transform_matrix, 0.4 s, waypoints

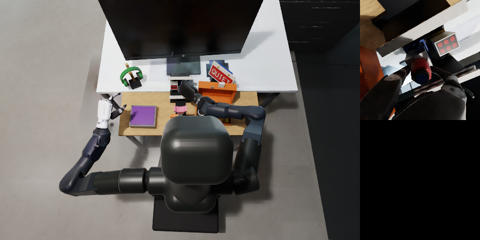R 525 4 106, 74 4 -67, 28 89 36, 34, tips 16 92 172, 17 142 186, 0 92 117, -19 97 119, -36 103 117. L 387 322 246, 66 -70 -28, 59 25 77, 57, tips -5 84 166, -4 156 177, 10 97 113, 24 100 112, 41 104 109. Camera -16 19 1138, 31 1 -95, 0 -100 -1
right matrix: -0.611 0.281 0.740 0.525 0.457 0.889 0.040 0.004 -0.647 0.362 -0.671 0.106; gripper: 0.034; thumb: 0.016 0.092 0.172; index: 0.017 0.142 0.186; middle: 0.000 0.092 0.117; ring: -0.019 0.097 0.119; little: -0.036 0.103 0.117
left matrix: 0.463 0.589 0.663 0.387 0.672 0.255 -0.695 0.322 -0.578 0.767 -0.278 0.246; gripper: 0.057; thumb: -0.005 0.084 0.166; index: -0.004 0.156 0.177; middle: 0.010 0.097 0.113; ring: 0.024 0.100 0.112; little: 0.041 0.104 0.109

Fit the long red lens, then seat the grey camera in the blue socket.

right matrix: -0.615 0.289 0.734 0.526 0.465 0.885 0.040 0.007 -0.637 0.366 -0.678 0.099; gripper: 0.000; thumb: 0.016 0.091 0.172; index: 0.017 0.140 0.186
left matrix: 0.464 0.587 0.664 0.386 0.672 0.255 -0.695 0.322 -0.577 0.769 -0.276 0.246; gripper: 0.063; thumb: -0.005 0.085 0.166; index: -0.004 0.155 0.177
